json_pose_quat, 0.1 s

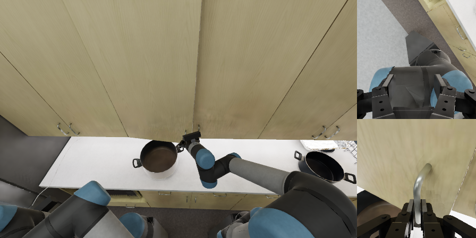R 426 21 429, 78 25 -57, 30 -95 0, 8. L -17 435 517, 4 -11 -99, 75 -65 10, 50. Camera -83 62 1161, 68 0 -73, -3 -100 -2
{"right": {"position": [0.426, 0.021, 0.429], "rotation": [0.072, -0.876, -0.136, -0.457], "gripper": 0.008}, "left": {"position": [-0.017, 0.435, 0.517], "rotation": [0.059, 0.908, 0.415, -0.003], "gripper": 0.050}}

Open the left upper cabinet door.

{"right": {"position": [0.403, 0.027, 0.428], "rotation": [0.073, -0.877, -0.133, -0.455], "gripper": 0.000}}
